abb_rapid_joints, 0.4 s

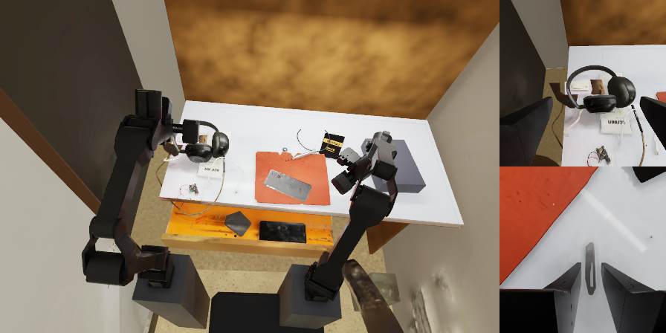R joints -24 115 81 -48 -14 -65, 380 -353 20, 21 17 -96, 67 -74 2, 19. L joints -1 70 75 -45 0 1, 353 226 274, 76 0 -65, -1 -100 -1, 86. Camera -196 -23 917, 56 2 -83, 8 -100 3
T_ROB_R: MoveAbsJ [-23.6,115.2,80.5,-48.0,-13.8,-65.2], vmax, fine, tool0;
T_ROB_R: g_MoveTo 19.3;
T_ROB_L: MoveAbsJ [-0.6,70.1,74.6,-44.7,-0.2,0.6], vmax, fine, tool0;
T_ROB_L: g_MoveTo 86.0;

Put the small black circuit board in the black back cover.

T_ROB_R: MoveAbsJ [-23.6,111.2,91.6,-62.9,-13.8,-65.0], vmax, fine, tool0;
T_ROB_R: g_MoveTo 60.3;
